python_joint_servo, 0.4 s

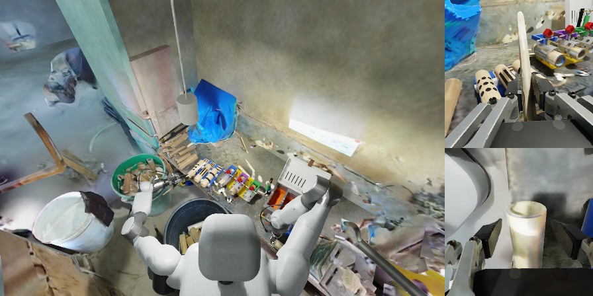R joints 56 60 -149 118 107 -23 7, 251 -328 37, -13 -16 -98, 76 -65 0, 70. L joints 17 -48 15 -34 -50 -17 72, 647 294 160, 50 -83 -24, -85 -52 0, 15. Camera -110 18 1335, 67 2 -74, 4 -100 1
right.servo_j([0.978, 1.039, -2.604, 2.052, 1.870, -0.407, 0.123])
right.gripper.move(0.070)
left.servo_j([0.297, -0.840, 0.255, -0.598, -0.879, -0.301, 1.254])
left.gripper.move(0.015)

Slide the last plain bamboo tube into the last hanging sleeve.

right.servo_j([0.929, 1.041, -2.586, 2.022, 1.873, -0.398, 0.132])
right.gripper.move(0.017)
left.gripper.move(0.000)
